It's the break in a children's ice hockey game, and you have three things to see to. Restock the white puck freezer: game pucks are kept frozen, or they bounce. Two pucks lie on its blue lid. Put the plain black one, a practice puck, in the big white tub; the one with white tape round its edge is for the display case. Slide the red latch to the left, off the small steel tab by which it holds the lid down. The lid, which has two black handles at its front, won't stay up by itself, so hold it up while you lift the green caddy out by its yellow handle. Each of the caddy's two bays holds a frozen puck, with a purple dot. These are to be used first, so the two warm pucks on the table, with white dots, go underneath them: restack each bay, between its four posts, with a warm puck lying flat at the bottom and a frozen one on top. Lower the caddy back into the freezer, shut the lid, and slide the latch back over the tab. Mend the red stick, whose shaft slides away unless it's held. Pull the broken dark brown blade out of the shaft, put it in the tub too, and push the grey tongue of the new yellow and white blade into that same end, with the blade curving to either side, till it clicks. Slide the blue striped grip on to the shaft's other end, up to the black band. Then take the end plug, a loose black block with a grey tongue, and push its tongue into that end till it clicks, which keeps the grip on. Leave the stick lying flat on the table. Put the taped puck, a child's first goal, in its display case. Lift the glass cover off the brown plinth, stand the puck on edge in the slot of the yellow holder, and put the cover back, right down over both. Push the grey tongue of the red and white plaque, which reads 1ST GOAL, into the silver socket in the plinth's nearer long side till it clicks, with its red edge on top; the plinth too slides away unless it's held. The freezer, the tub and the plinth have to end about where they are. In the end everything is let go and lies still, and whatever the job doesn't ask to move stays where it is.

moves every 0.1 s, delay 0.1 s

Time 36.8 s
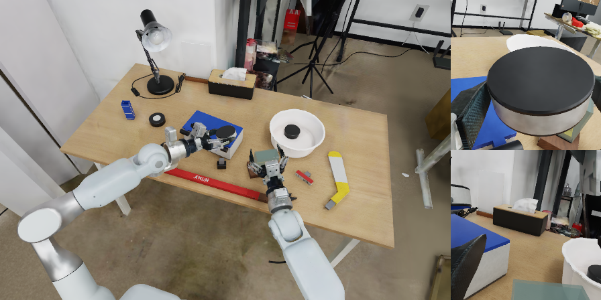C552 R530693406484491598598484515096e577694248 L505690419586516548550466421076e366682329

R465501483508491497500 L503493473492502491490e481520507
R465499482508491497500 L503493472492502490490e480524510
R468501484507493497500 L503496475492503491490
R478501490505495498500 L504500482495503495490
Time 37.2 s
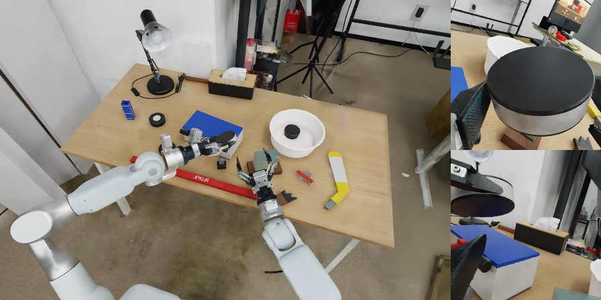C552 R516692399472481594595477523096e579696247 L505686409589510544543451424076e360688331

R483502492504496498500 L502500493e494515509
R484501492504496498500 L500502499e495517512
R484501492503496499500 L500502500
R488501494502497499500
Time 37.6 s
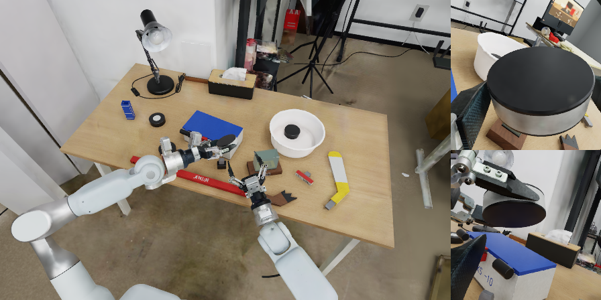C552 R509692395466476591592473527096e579697248 L506686407590509543541449424076e358693333

R490501495502498499500
R492501496502498500500 Le498514509
R492501497502498500500 Le497517511
R492501497502498499500
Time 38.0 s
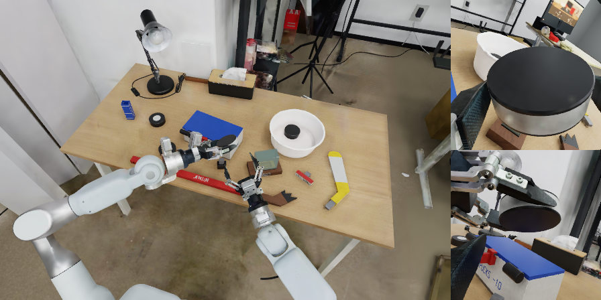C552 R507691394464473589592472528096e579697248 L506686407590509543541449425076e358695334

R492501497
R492501497501498499500
R494500498 Le499511507
R497501500 Le499511507
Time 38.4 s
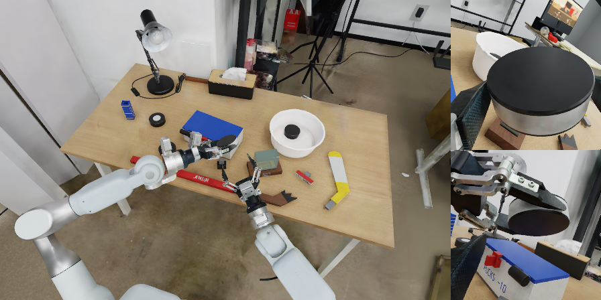C552 R505691393462472588591470530096e579697249 L506686407590509543541449424076e358696336

hold
hold
hold
hold
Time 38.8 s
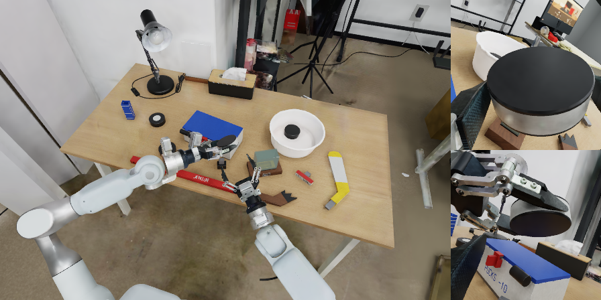C552 R505692393462472588591470530096e579697249 L506686407590509543541449424076e357698337

hold
hold
R495496513
R492494524
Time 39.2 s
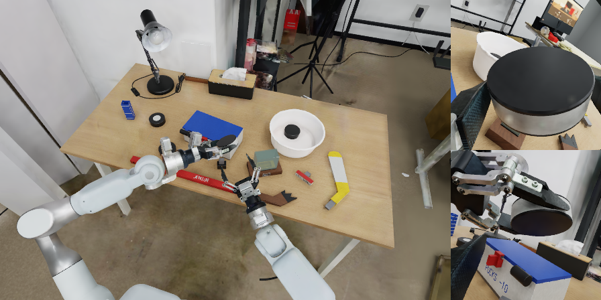C552 R504691394462473588591470530096e578696251 L506686407590509543541449424076e357699337

R492492526
R495493522
R496495514
R496496511
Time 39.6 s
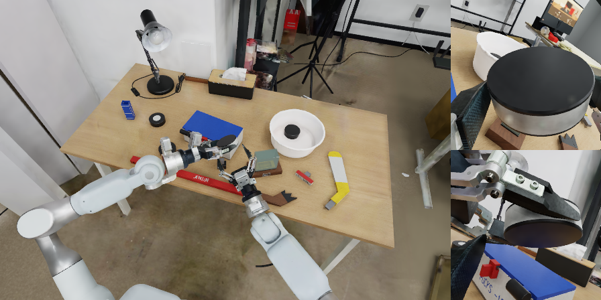C552 R501689403461473588590470530096e574692260 L506686407590509543541449424076e357699337

R497496510
R497496509e499502510
R497497508e500503509
R497498507
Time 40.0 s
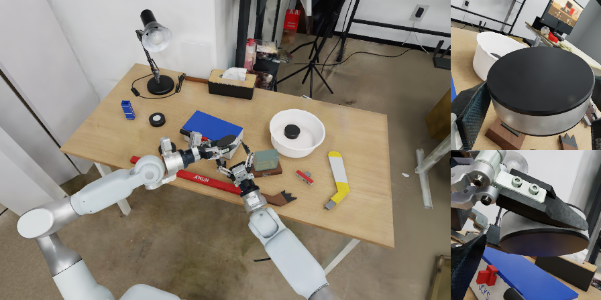C552 R499688407461472588590470530096e573692263 L506686407590509543541449424076e357699337

R498497507
R499497507
R499498506
R499499503500501500460
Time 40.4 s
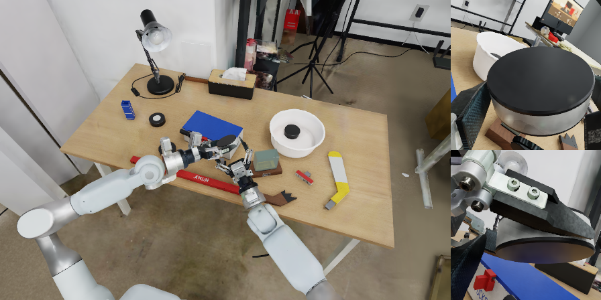C552 R498687409462472588590470530096e572691265 L506686407590509543541449424076e357699337

R499500501500501500460
R500500500500500500460
R500500500500500500460
R500500500500500500460
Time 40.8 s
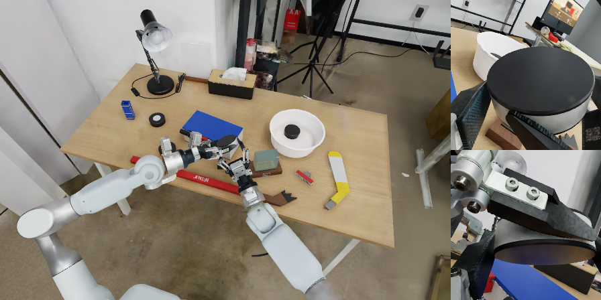C552 R498687409462472588591470530076e572691266 L506686407590509543541449424076e357699337

R500500500500500500460
hold
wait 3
L500500500500500500519
L500500500500500500519
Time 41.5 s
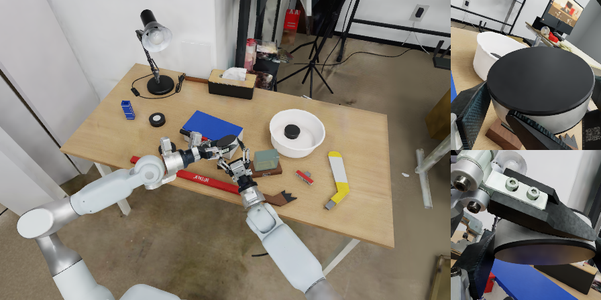C552 R498687409462472588591470530076e572691266 L506686407590509543541449424082e357699337

L500500500500500500517
L500500500500500500506
hold
hold
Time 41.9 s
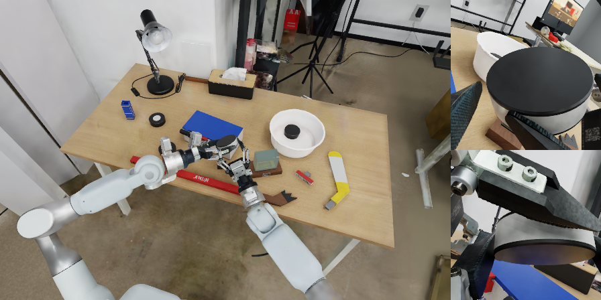C552 R498687409462472588591470530076e572692266 L506686407590509543541449424093e357699337

hold
R513501507
R526503513
R538502518
R526502512 Le500509505
R526503509499502500490 Le500511507
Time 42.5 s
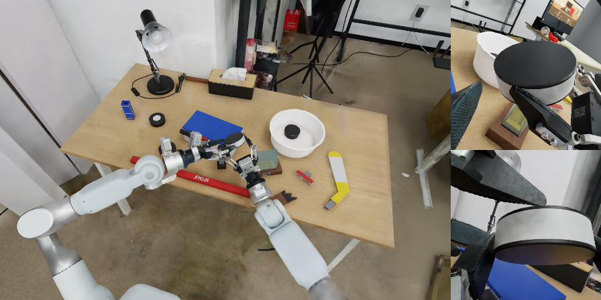C552 R508688414462472588591470530076e574694266 L506686407590509543541449424093e357699337

R530505509497501500490
R540506512495502501490
R536510502490504501490
R530513491485506501490
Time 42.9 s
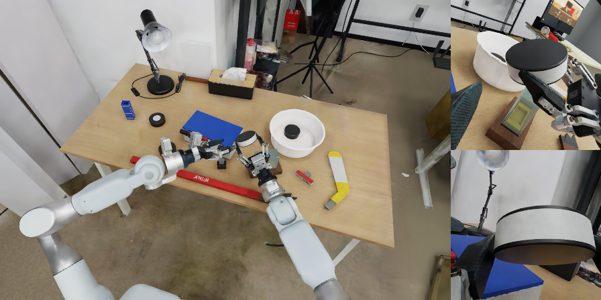C552 R520692417464481591591473530076e576696262 L506686407590509543541449424093e357702339

R521510481483506501490e507502468 Le500511507
R515509479483505501490e506501470 Le500513507
R513508478484505501490 L507510500504504504500
R513508478484505501490 L514517500508507508500
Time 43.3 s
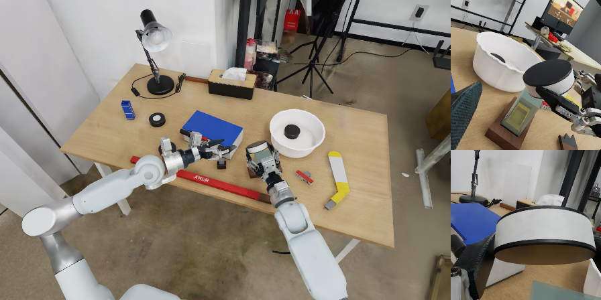C552 R527698409472505596594482528076e578696252 L507687406591509541540452422093e358703340

R515510479483505501490 L518521503509509510500
R516510480483505501490 L518520503509509510500
R517509480484506501490 L516519505510508510472
R518509480484506501490 L517519504510509510472
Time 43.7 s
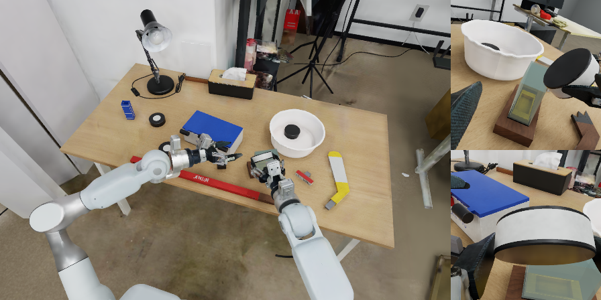C552 R533703400479529593596490525076e576693245 L514695406594518530535470411087e364702343

R517510480483506501490 L517520504509509509479
R517509481484506501490 L516519505509508509495
R511503490491504500490e482477492 L510512505505504506500e514490501
R510503492492503500490e478473492 L509509504505504505500e514488499
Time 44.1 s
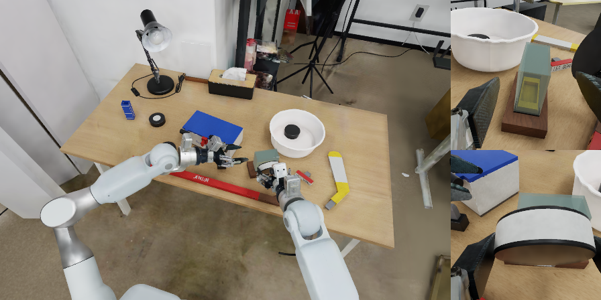C552 R538707393484547586598497520076e572687242 L520703406594527522527484405066e371700345

R512507488490504500490 L509509503507505505500
R514506488490504500490 L511510503506505505500
R508503494494502500490e472473494 L508506503503503503500
R507500498 L507506503503502503500e511492499
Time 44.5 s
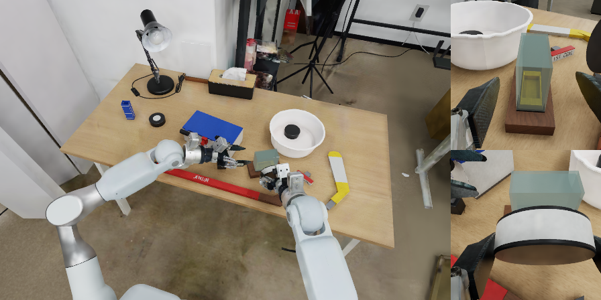C552 R540710389486558580598499518076e564679240 L523706406593531517521493402066e376696345

R506500500 L506507502503502503500e512490498
R502499500e484487497 L507506501504502503500
Re478482496 L506504502503502503500
R504499500 L507505501503503503500
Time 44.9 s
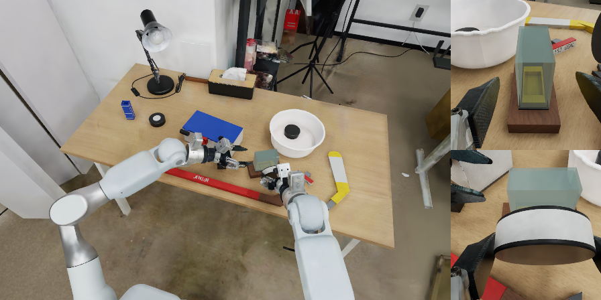C552 R541710388487558580599499517076e559673239 L525709407592535516517498402066e380693344

R503500500 L507504502503503503500
Re479485498 L506504502502502502500e510494499
Re478484498 L504503502e506495498
R502499499 L502500501
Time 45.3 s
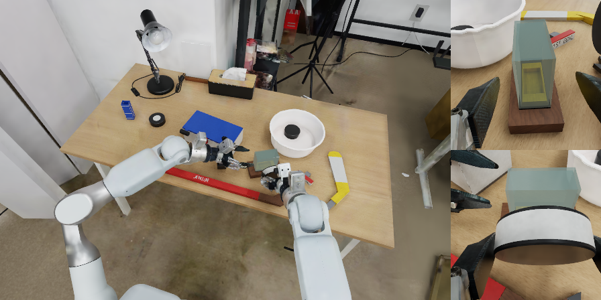C552 R541710389487559580599499517076e555670238 L526711407592537514514501401066e383691344

L503498500
L503499499
L503499499
L502501500
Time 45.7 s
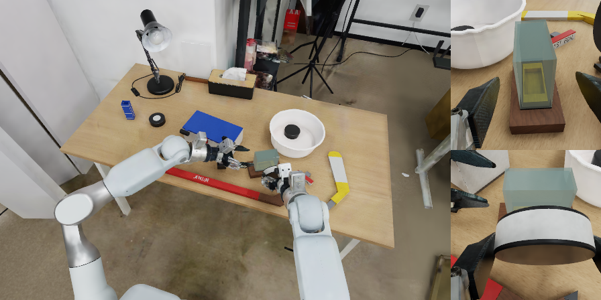C552 R542710388487558580599499517076e553669238 L527710407592537514514501401066e383691344

L501502500
hold
hold
hold
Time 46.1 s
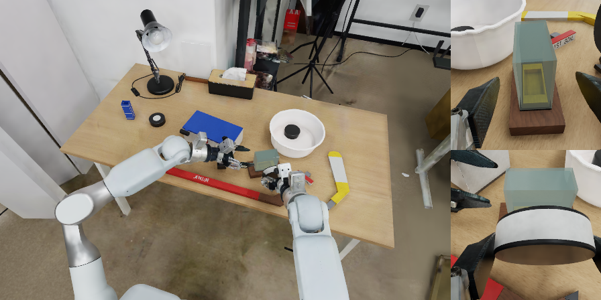C552 R541710388487558580599499517076e552669238 L527711407592537514514501401066e385692345

hold
L512509503
L524518505
L528523504
L515512504
L511507505
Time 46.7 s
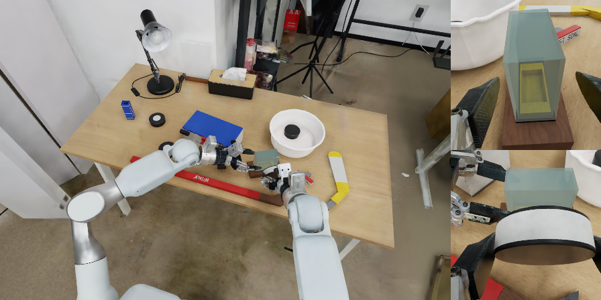C552 R541710388487558580599499517076e552669238 L536718408592538513514501401066e390694347

L513507505
L515511502
L510507502
L507503503
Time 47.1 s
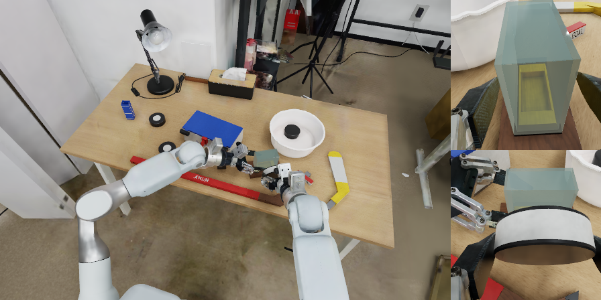C552 R541710388487558580599499517076e552669238 L540722409592538514514501401066e395695349

L507503503
L507504502
L506504502
L506503502
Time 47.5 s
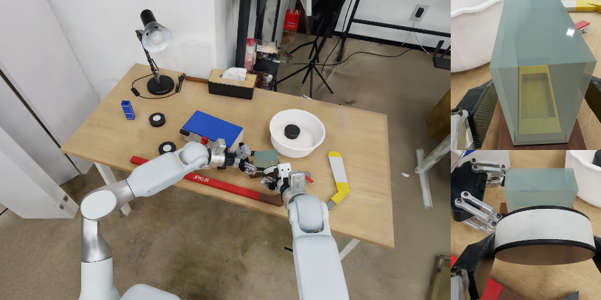C552 R541710388487558580599499517076e552669238 L543723410592537514514501401066e397696350

L506503502
L506503502
L503501501500499499460
L501500501500499499460
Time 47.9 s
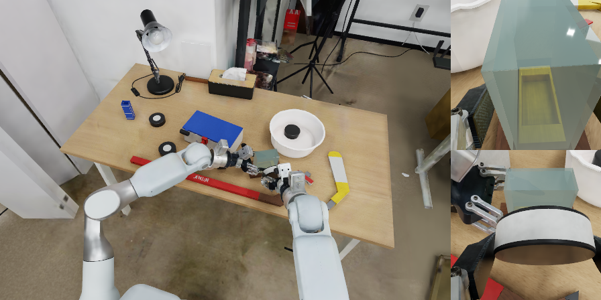C552 R541710388487558580599499517076e552669238 L545725411592537515515502401056e399697350

L500500499500500500460
L499499500500500500460
L499499500500500500460
L499499500500500500460
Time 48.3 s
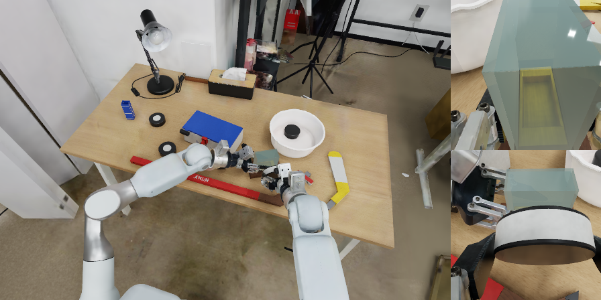C552 R541710388487558580599499517076e552669238 L545725410592537515515502401042e399697350

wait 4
L500496500
L500492500
Re483489500 L500488500
Re478486501 L501484501
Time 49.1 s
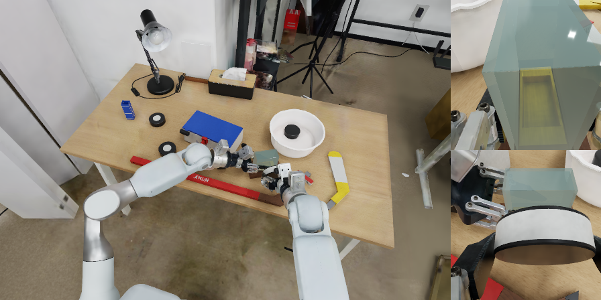C552 R541710389486558580598500517076e551668238 L544724410591538514515501401042e399696350

R503500500 L502473501
R502501500 L502462500
Re481490502 L502467501
Re475487502 L489473500
